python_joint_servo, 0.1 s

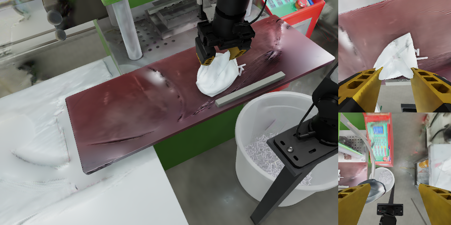R joints -12 76 98 -84 -7 -11, 272 -241 389, 49 2 -87, 1 -100 -1, 94. L joints 20 84 49 -46 1 30, 250 290 129, 16 4 -99, -16 -99 -6, 48. Camera -112 535 520, 57 -16 -81, -41 -90 -11
right.servo_j([-0.216, 1.325, 1.709, -1.461, -0.114, -0.195])
right.gripper.move(0.094)
left.servo_j([0.351, 1.462, 0.850, -0.800, 0.024, 0.517])
left.gripper.move(0.048)

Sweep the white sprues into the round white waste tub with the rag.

left.servo_j([0.136, 1.405, 0.777, -0.821, 0.003, 0.323])
left.gripper.move(0.007)
